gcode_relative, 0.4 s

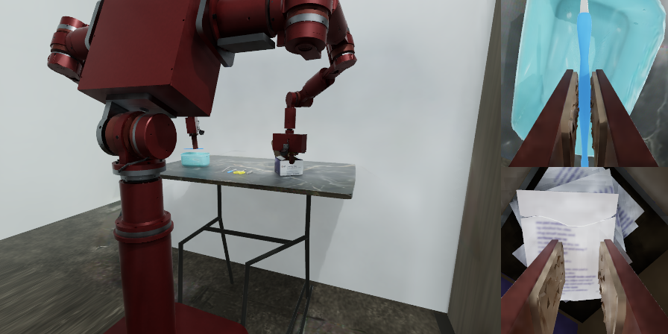R 481 -220 30, -2 1 -100, 28 96 0, 17. L 476 250 99, 5 -8 -100, -87 -50 0, 6. Camera -591 -509 232, 90 39 -18, 40 -92 0

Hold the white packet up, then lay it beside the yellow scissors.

T1 G91 G1 X-0.3 Y2.0 Z7.3 A1.0 B1.5 C-3.2 S27.5
T2 G91 G1 X0.0 Y0.0 Z0.0 A0.0 B0.0 C0.0 S0.0
